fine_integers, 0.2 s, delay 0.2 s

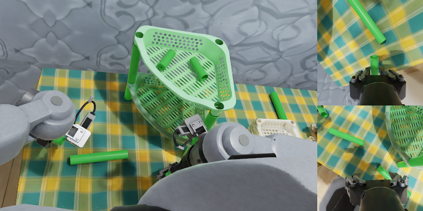R 285 -57 113, 25 8 -96, 44 -90 4, 90. L 432 270 73, 36 8 -93, -81 53 -27, 28. Camera -7 197 846, 56 -27 -79, -16 -96 22
28531,-5702,11294,-30064,-7135,-4177,8980,43171,27039,7308,-13674,24191,-1577,2807

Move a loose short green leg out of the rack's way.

31608,-2320,11759,-31031,-10180,-3737,4970,37238,27040,6595,-12995,24606,-1635,1208
